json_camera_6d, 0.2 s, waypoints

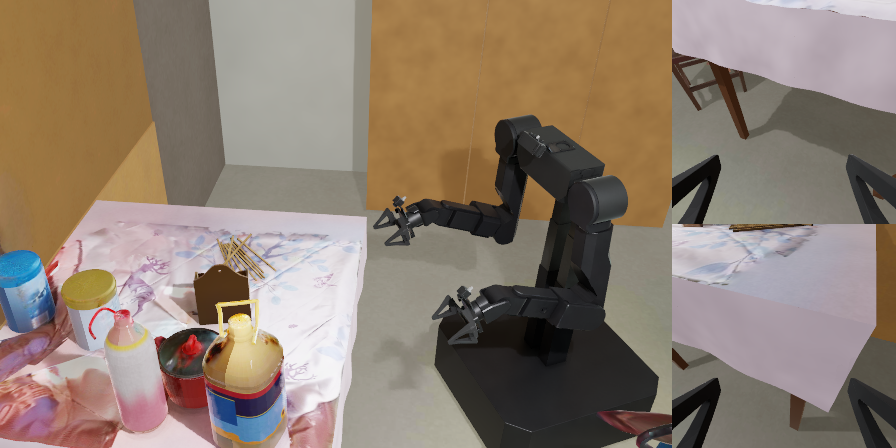R 151 34 2262, -89 46 -5, -31 -52 80, 99. L 297 288 1915, -88 47 -2, -31 -54 78, 99. Base. Camera 1270, 0 -83 -56
{"right": {"position": [0.151, 0.034, 2.262], "rotation": [-0.339, -0.722, -0.604, -0.314, -0.518, 0.796], "gripper": 0.099}, "left": {"position": [0.297, 0.288, 1.915], "rotation": [-0.358, -0.695, -0.623, -0.312, -0.540, 0.782], "gripper": 0.099}, "base": [0.000, 0.000, 0.000]}

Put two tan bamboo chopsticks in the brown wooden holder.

{"right": {"position": [0.153, 0.030, 2.260], "rotation": [-0.339, -0.722, -0.604, -0.314, -0.518, 0.796], "gripper": 0.099}, "left": {"position": [0.299, 0.284, 1.912], "rotation": [-0.358, -0.695, -0.623, -0.312, -0.540, 0.782], "gripper": 0.099}, "base": [0.000, 0.000, 0.000]}
